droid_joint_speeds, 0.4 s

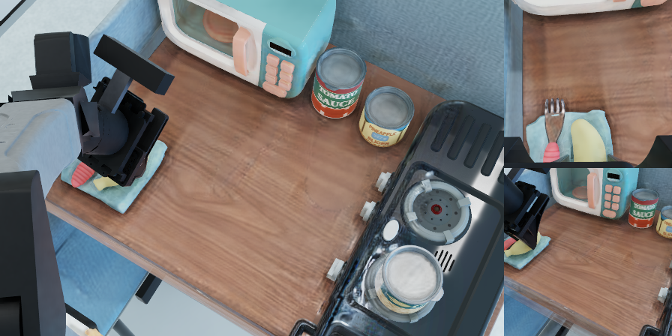R joints 36 91 47 -24 19 37, 263 154 31, 48 -6 -87, -9 -100 2, 43. Camera 39 -173 823, 35 21 -91, 51 -86 0

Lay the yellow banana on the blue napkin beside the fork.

[0.01, -0.22, 0.18, -0.32, 0.05, 0.03, 0.42]
